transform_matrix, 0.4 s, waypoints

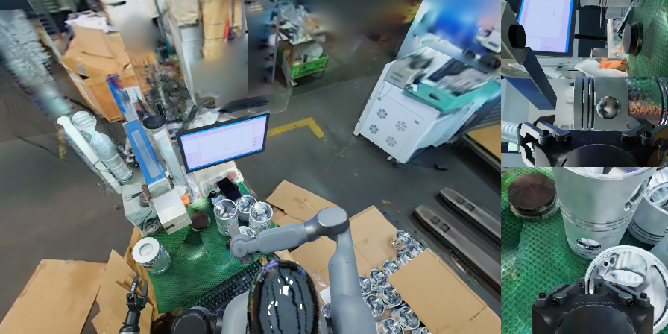R 404 168 64, 42 21 -88, 47 -88 1, 11. L 188 517 166, 100 8 0, 0 0 -100, 103. Camera -58 54 1234, 63 4 -78, 6 -100 0
right matrix: 0.781 0.466 0.416 0.404 0.415 -0.885 0.213 0.168 0.467 0.006 -0.884 0.064; gripper: 0.011
left matrix: 0.084 0.004 0.996 0.188 -0.996 0.002 0.084 0.517 -0.002 -1.000 0.005 0.166; gripper: 0.103

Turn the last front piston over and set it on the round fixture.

right matrix: 0.779 0.465 0.420 0.400 0.411 -0.885 0.218 0.172 0.473 0.003 -0.881 0.074; gripper: 0.000
left matrix: 0.074 0.000 0.997 0.188 -0.997 0.006 0.074 0.516 -0.006 -1.000 0.000 0.166
